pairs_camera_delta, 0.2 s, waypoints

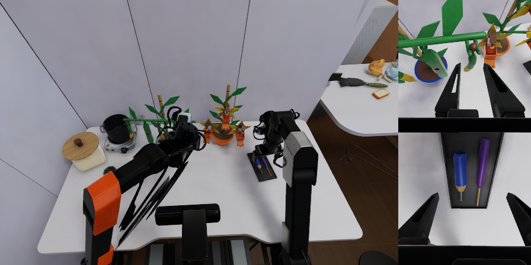R 289 115 875, 1 64 77, 98 -17 13, 94. L -35 1 737, 18 -35 92, 98 14 -14, 33. Camera 814, -1 -64 -77

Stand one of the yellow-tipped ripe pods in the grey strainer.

R: position x=+0 y=+0 z=+0 rotation rx=+0.1 ry=+0.0 rz=+0.1 | L: position x=+2 y=-7 z=+14 rotation rx=+0.2 ry=+0.3 rz=-0.2 grip=+1
